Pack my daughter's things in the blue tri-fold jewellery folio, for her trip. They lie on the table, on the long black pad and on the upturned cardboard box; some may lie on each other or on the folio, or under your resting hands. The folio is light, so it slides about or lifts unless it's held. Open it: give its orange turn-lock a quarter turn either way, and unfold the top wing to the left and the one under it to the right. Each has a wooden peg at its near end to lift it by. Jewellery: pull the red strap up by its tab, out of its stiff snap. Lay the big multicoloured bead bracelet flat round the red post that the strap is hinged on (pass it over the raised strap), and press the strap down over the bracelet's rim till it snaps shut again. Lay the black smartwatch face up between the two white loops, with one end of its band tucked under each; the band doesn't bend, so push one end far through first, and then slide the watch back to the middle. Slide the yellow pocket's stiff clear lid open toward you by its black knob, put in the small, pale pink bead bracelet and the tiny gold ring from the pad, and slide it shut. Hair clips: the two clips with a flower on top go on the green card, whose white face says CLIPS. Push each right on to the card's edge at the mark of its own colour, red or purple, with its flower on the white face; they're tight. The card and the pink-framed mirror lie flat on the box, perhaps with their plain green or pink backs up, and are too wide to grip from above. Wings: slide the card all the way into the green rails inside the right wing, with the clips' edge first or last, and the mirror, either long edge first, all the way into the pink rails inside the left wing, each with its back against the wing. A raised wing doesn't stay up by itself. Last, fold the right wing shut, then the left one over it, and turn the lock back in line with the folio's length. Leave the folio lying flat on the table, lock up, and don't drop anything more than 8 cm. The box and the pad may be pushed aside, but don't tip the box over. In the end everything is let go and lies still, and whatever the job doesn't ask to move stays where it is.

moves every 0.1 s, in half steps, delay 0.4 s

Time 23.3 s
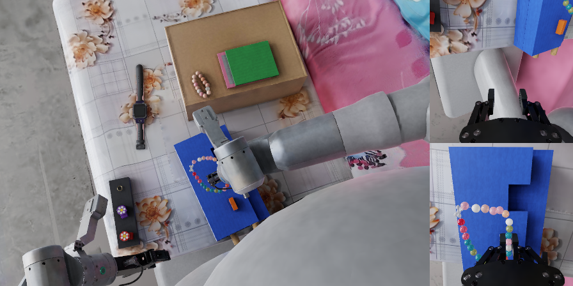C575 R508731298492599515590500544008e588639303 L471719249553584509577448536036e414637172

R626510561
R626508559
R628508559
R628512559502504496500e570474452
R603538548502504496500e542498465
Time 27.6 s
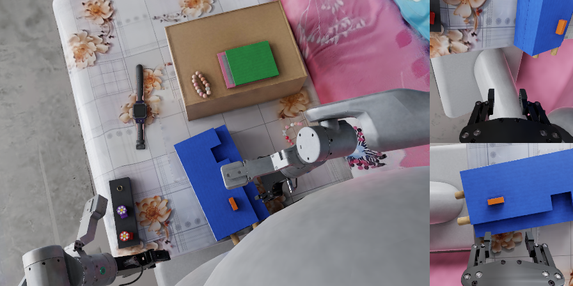C575 R519720285463592486465500594049e613622302 L471719249553584509577448536036e414637172

R493516493e496520496
R497504494
hold
hold
hold
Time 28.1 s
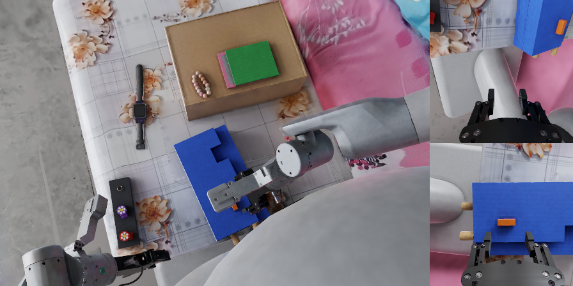C575 R514727281463592483457499590049e605626304 L471719249553584509577448536036e414637172

R491518495
R485536492498500502500
R483546490
R485548490
R491528493500498500460
R496510496500498500460
R500502500500500500464
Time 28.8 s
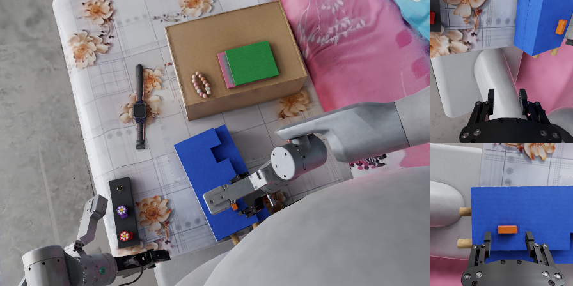C575 R511733280463591483458500591049e603630304 L471719249553584509577448536036e414637172

R500502500500500500472
R500502500500500500472
R500502500500500500472
R500502500500488500490
R500502500500476500490
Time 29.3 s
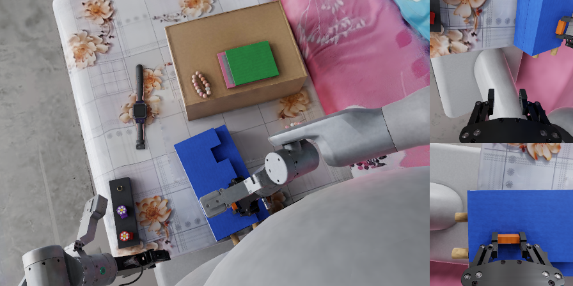C575 R510736279463591482457500590030e599633304 L471719249553584509577448536036e414637172

R500500500500460500490
R500500500500450500490
R500502500500446500490e454482519
R500502500500444500490e452488514
R500500500500444498490
R500500500502444498490
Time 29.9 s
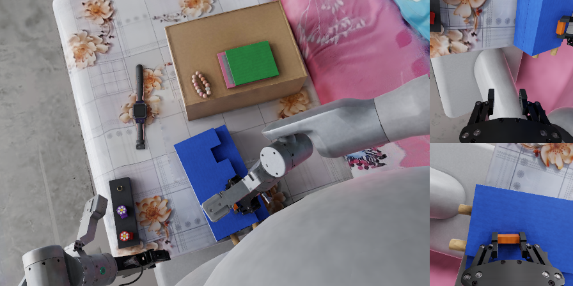C575 R510736279468591472434500575030e593629307 L471719249553584509577448536036e414637172

R500502502502446500490
R498502502500446500490
R498500504500444500490
R498500504502444500490
R498500504502446500490e450506494
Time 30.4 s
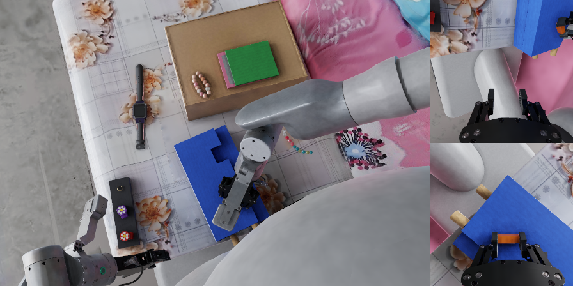C575 R510736279484591461407500537030e581625311 L471719248553584509577448536036e414637172

R498502504502446500490e455512491
R496502502500456500490
R494500499500462500490
R496500500500472500490
R496500500502482500490
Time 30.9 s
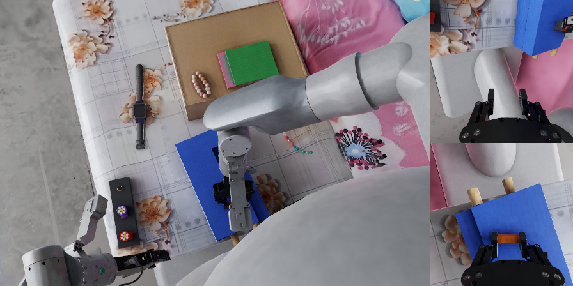C575 R510736279508591459402500480030e566624311 L471719248553584509577448536036e414637172

R498500502502492500517e498510496
R498500502500498500517e504510498
R500502500498502500515
R502500500500500500505
hold
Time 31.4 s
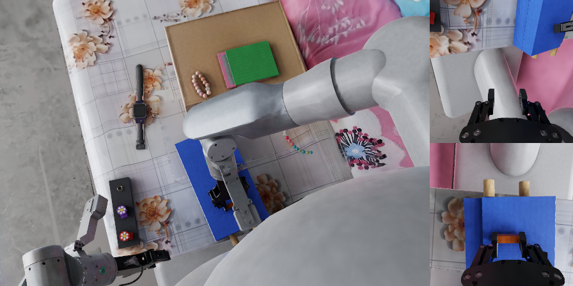C575 R510736279518591463409501458031e559625309 L471719248553584509577448536036e414637172

hold
hold
hold
hold
hold
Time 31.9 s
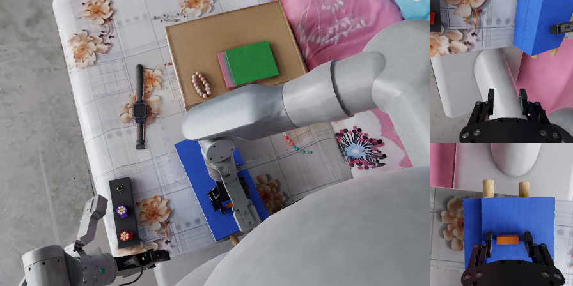C575 R510736279517591462409500458046e560626309 L471719248553584509577448536036e414637172

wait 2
R497484508
R495470511500502500500
R503454523500514498500
R517444528503524494500 Le485482508
R540458533507536491500 Le483480510
R555476527508546487500 L496500496
R568484524506550485500 L514500502
R568484522506550487500 L530502505
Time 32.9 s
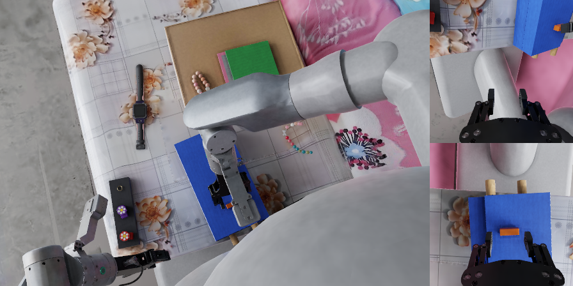C575 R510729282516591461406502465046e564622311 L471719249553584510577447536036e414637172

R568484524506550487500 L565502516
R566484524506550485500e569470498 L590506525
R564484522506548485500e565470494 L613504531505502495500
R564484524508548487500 L619504534504502496500
R554488518505542489500 L623504533
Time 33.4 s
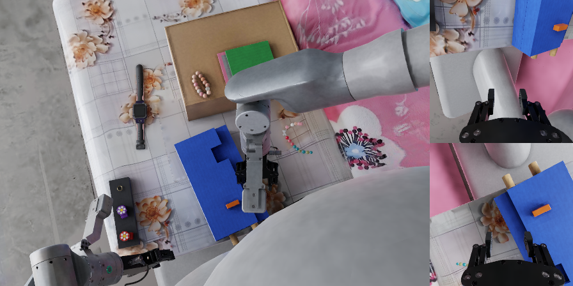C575 R527723289510592461402516513046e583614313 L476721249551585509578449537036e416641175

R545490515503534490500 L623504535
R527492509503522494500 L609518531
R519494506502514496500 L599532530
R508498501500506498500 L570546522e544532535
L548550518e529520530
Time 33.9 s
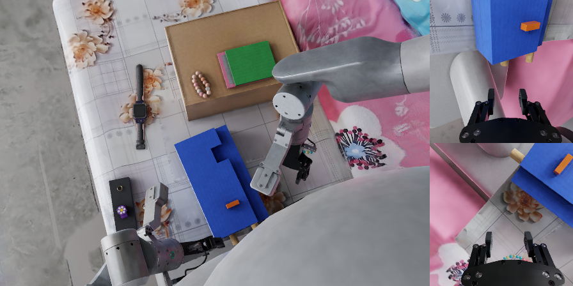C575 R540720294506593463416525549046e598609311 L502723256552585509578449536036e429659181

L523540511
L517524506
L508512503
L504504500
hold
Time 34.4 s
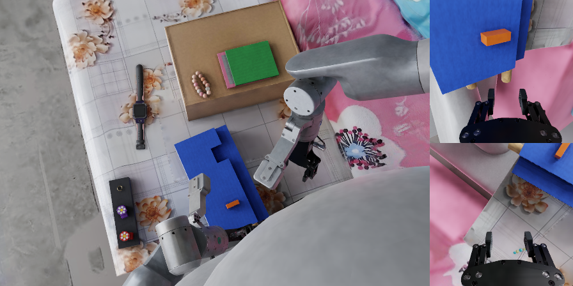C575 R544719295505593464421526556046e602608310 L521734262553584510577447535036e443670189

hold
R500500498498504500489 L508514503500502498500
R500500496498508500489 L515528506
R498500496498516498493 L517534508
R497500492494522497500 L519532508
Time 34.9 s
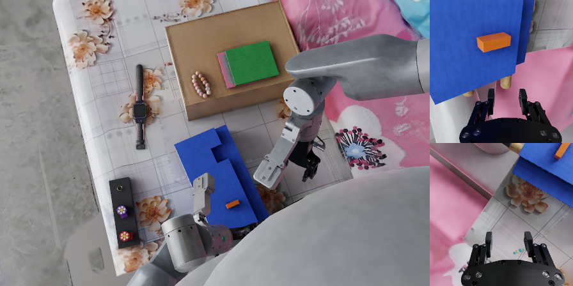C575 R544719295505593464421526556046e602608310 L522735262553584510577447535036e445671191

R495502487493530495500 L511518505500502500464
R495504489493536495500 L504506500500502500464
R495502487493536495500 L500500500500500500478
R497502488493536493500 L500500500500500500484
R496502485493536495500 L500500500500500500484
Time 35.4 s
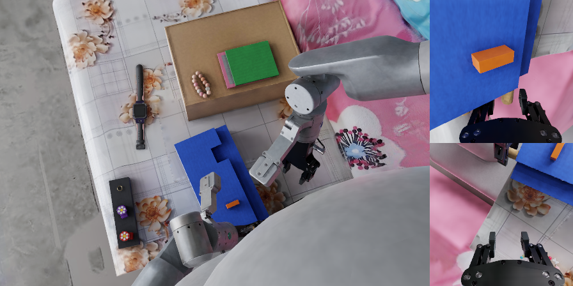C575 R543719293502591460430530565036e604610309 L525742264554584509577447534029e447672193

R496502485493536495500 L500500500500500500484
R498502486491536495500 L496486498500500498490
R496502485491536495500 L492472497503500494490
R498502486491536493500 L487464494503500492490
R498502484491536493500 L483460492503500492490
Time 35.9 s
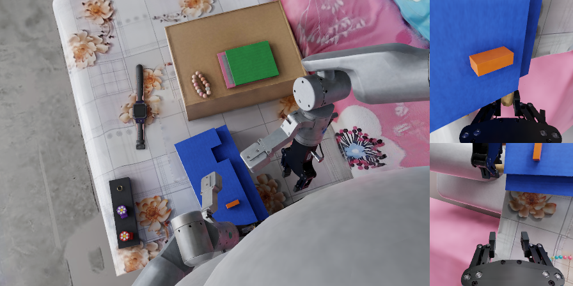C575 R542719289491588454460540583036e609614306 L526742264554584509577447534017e446672193

R498502486493536495500e534526472 L473456487505500491490
R498502486493536495500e536526468 L468454484505500489490
R496502481491536495500 L452456478505500489490
R498502482491536493500 L441456473506500487490
R498502484491536493500 L426468465500500500490
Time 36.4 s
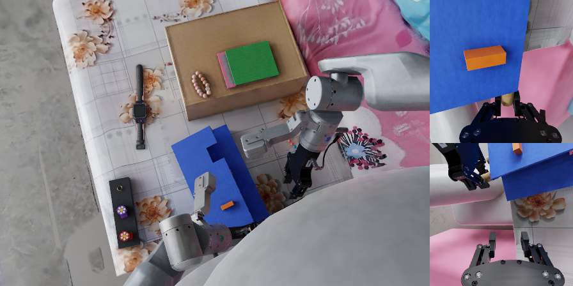C575 R540720285480585451491548587036e615618302 L522733263560580511573440532017e441668189

R498502486491536495500 L416478460495500511490
R500502484491536495500 L410496457492500519490
R502502484491536493500 L408512457491500523490e463454471
R500502484493534493500 L416530460491500523490e477464477
R500502484493534493500 L424544463489500521490
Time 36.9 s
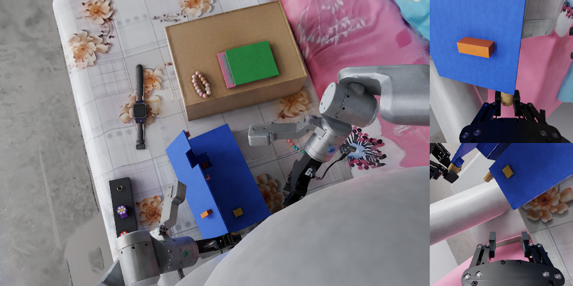C575 R538720281468582453523555580036e622622295 L506724256563577512571437532017e428658181

R494506479491534495500 L437556468490500519490
R488512479491534495500 L449562474492500519490
R475522469493530493500 L466560480492500515490
R464530462495526495500 L478558485492500513490
R450536450492522497500 L487552492493500511490
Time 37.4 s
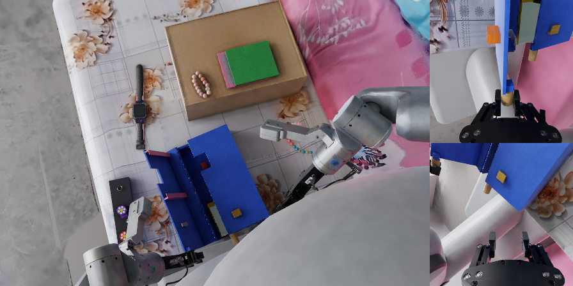C575 R537721278459581458548558565036e627624289 L487731247548588506581453536017e421650177

R446542445493522495500 L495546495495500509490
R448540450494518497500 L500540498495500509490
R453536454494516497500e474556485 L502534498495500507490
R464530466494514497500e480546484 L504518500498500504518
R469522468494512499500 L504506500500500500518
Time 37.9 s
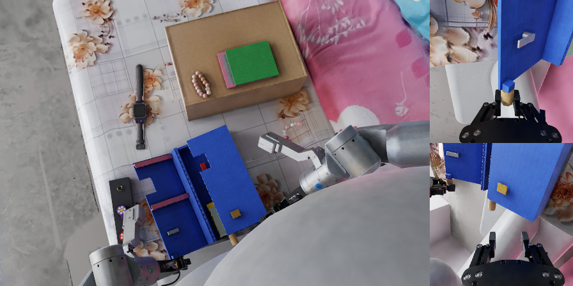C575 R528728270452581466567559546036e626631287 L479746244535594501586467538017e424653178

R482516482498506500500 L502500500500500500515
R487508488498502500500
R495504495
hold
hold
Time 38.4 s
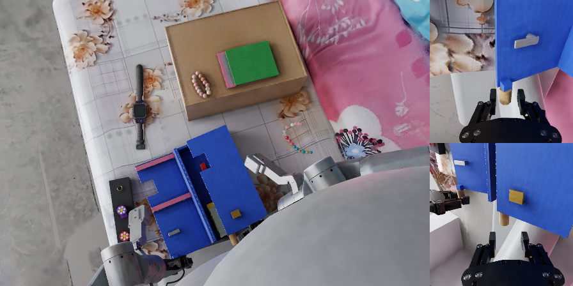C575 R517736260449580469573559534036e619642285 L479751243531595499588472539033e427657180

hold
R489518495 L500498500
R475536489 L500496500
R468544482500502500500 L496490498
R468544482 L492484497
R482524486498500500464 L488480497
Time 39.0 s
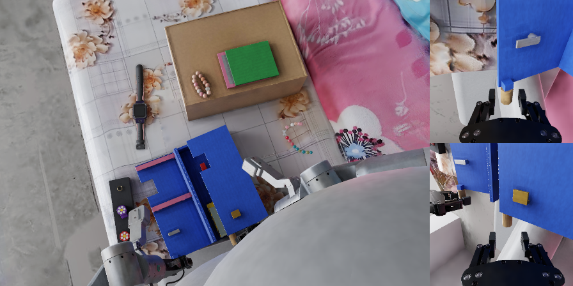C575 R516738260449581470574559533036e617645285 L480751243531595498588472539033e427657180

R495506493500500500464 L488476497
R500500500500500500477 L486470496
R500500500500500500485 L486466498
R500500500500498500485 L485466508500502502494
R500500500500498500485 L488466517500502502494
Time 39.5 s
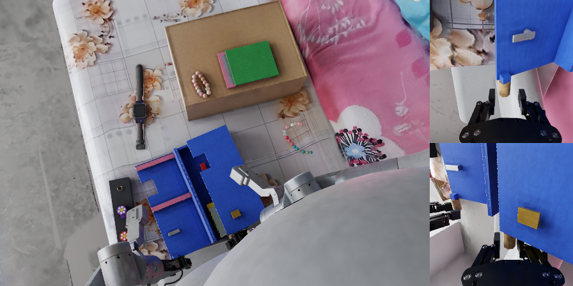C575 R510746257449581470574559533016e611650284 L479747243531595498588472539033e425655179

R502486500500500502490 L490468531
R506474503498500504490 L491472539
R509464505 L494474548
R513462508500500504490 L496474550
R519458512499500506490e537476490 L496476550e483502544
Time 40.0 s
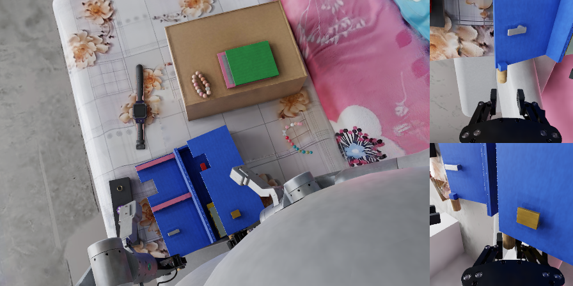C575 R510746257449581470574559533016e611650284 L477739245531595497588473539029e422653180

R524454515497500508490 L496476548e476496550
R534454518497500508490 L490480547
R544454523497500508490 L497484546
R557458529500500502490 L509488543504500502500
R568462534503500494490 L513492542506498503500e487496545
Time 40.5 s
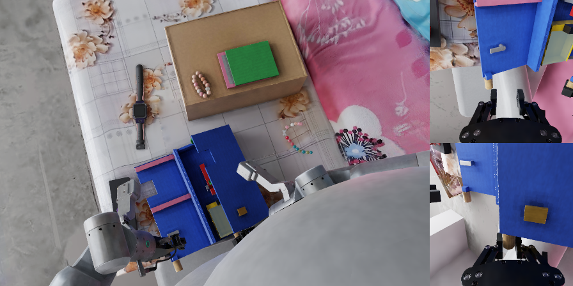C575 R514736258446578468571562532016e618645284 L477732255532595497588472539028e421656188

R578478537508500485490 L520496539506498503500e482494548
R582490540511500479490 L512500538505500507500
R584508542511500477490 L524506537505500507500
R582520540513500477490e523476478 L532510536507498505500
R572536537513502477490e514494484 L536512534507498505500e507506543
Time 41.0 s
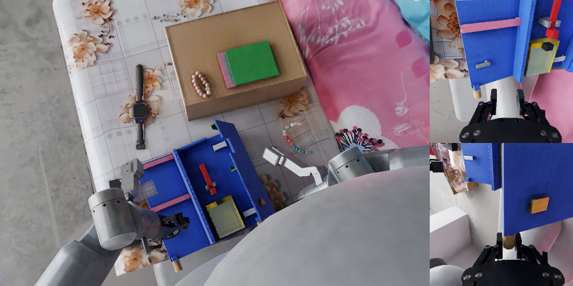C575 R529726265447579468572561532016e630632281 L479729267529596500588473539028e420658199

R563546530509502479490 L537512530505498505500e502502549
R552554522509500479490 L528510534507500507500
R540556519508500481490 L531510532507498507500
R525552509506500485490 L529512526505498505500
R517550506506500487490 L529510524505500505500e508500537
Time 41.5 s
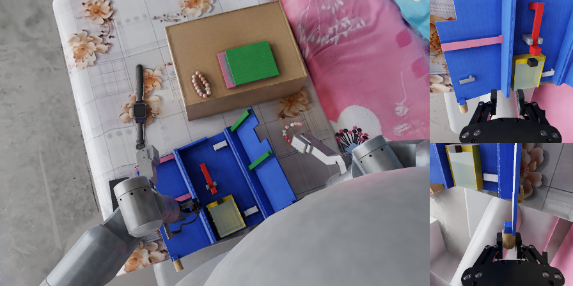C575 R547732273463590476582543537017e635627278 L486731274525597506589475539028e423661207

R510546503505500489490 L524510521504498504500e501494540
R504540500505500491490 L515506524505500505500
R500534498503500492490 L514506520
R498532498503500492490 L516506514502500502500
R496518500500500496519 L511506511e499494524
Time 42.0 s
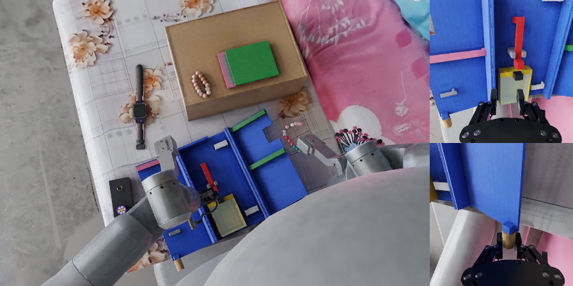C575 R556745277478596483588527539016e632632279 L493733281519597511589478539028e427663216

R496506498500500500519 L509504509502500502500e493490525
R498500500500500500515e503504492 L499502510
L501502506
L500502504
Le493494507
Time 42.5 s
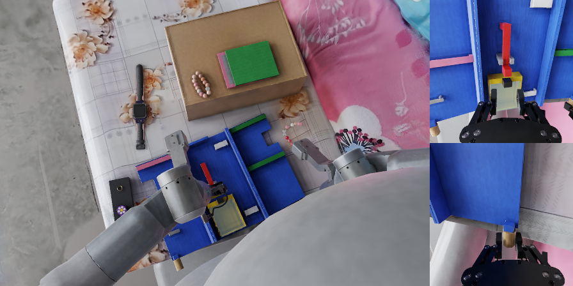C575 R556753277484598485590521539030e628637280 L497735285517598514590479539028e429663222

Le493494507
L496502502
hold
hold
hold
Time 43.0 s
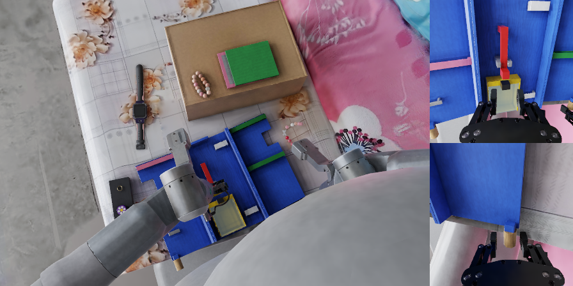C575 R556753277484598485590521539033e628638279 L498735286517598514590479539028e428662224

hold
R504486502
R508470503
R504448517504500500495
R497432526506500501495
R458450549510502499500
R424474568517502496500
R397484572520500498500
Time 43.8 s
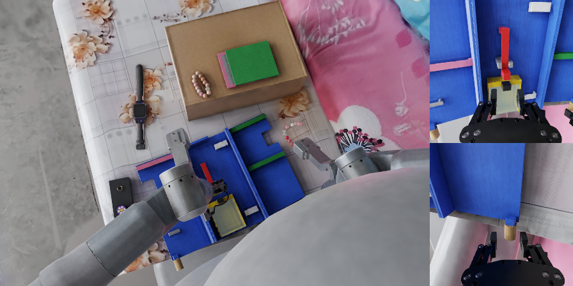C575 R557747277484598485589520540032e628637280 L497735286516598514590479539028e428662224

R395488572520502498500e428560526
R395490572520502498500e421558523
R394490566518502500500
R399490569518502498500
R403488571518502498500
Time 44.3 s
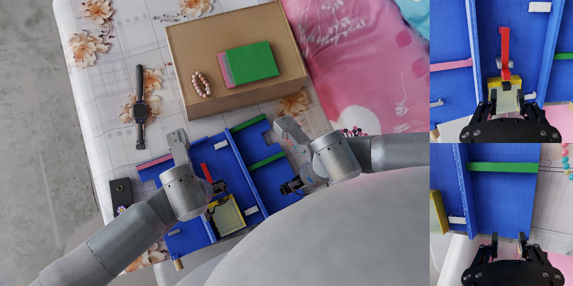C575 R540739294489599500591510541029e619641285 L497735286516598514590479539028e428662224

R432510550512500499500
R460532532506500499500
R486538514
R493526505
R500514502
